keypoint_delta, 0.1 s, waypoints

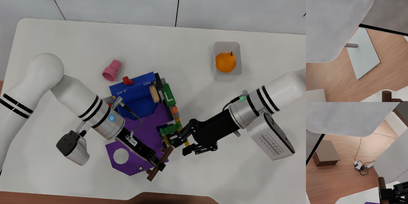R 70 662 103, -74 58 -34, -67 -57 48, 27. L 11 684 63, 66 57 -48, -47 82 33, 12. Camera 920, 0 95 30, 100 0 0

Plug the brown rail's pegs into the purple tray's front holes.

R480514495503505498497499502 L501499501505491496494511504
